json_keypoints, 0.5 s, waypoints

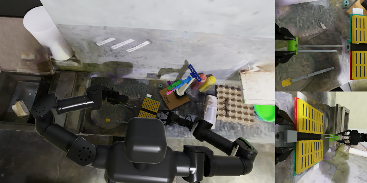R 287 -114 144, 29 86 -42, 96 -26 13, 48. L 362 179 172, 7 -27 -96, -96 25 -14, 24. Camera 37 29 1284, 34 2 -94, 8 -100 1
{"right": {"points": [253.2, -217.0, 194.7, 254.9, -105.2, 139.5, 320.0, -122.6, 148.1]}, "left": {"points": [354.4, 211.3, 287.7, 341.4, 184.5, 169.4, 383.4, 173.5, 175.4]}}

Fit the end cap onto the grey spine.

{"right": {"points": [253.4, -218.3, 194.3, 277.3, -112.8, 141.0, 299.7, -119.0, 143.9]}, "left": {"points": [358.5, 203.3, 287.6, 356.6, 172.7, 171.1, 375.7, 167.4, 173.9]}}
